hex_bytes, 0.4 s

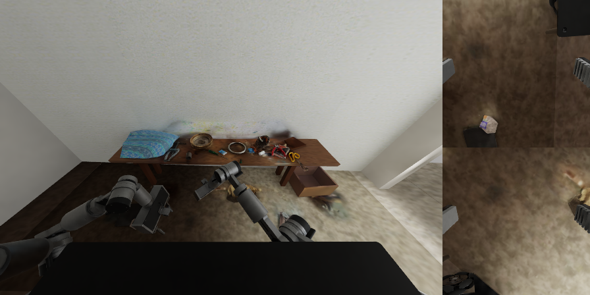R -95 659 391, -28 90 32, 76 0 65, 92. L -262 645 231, 13 99 -1, -7 -1 -100, 92. Base. Camera 753, 0 64 77, 100 0 0

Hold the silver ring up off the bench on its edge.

8008008008008008000008008008008008008000008E4796800
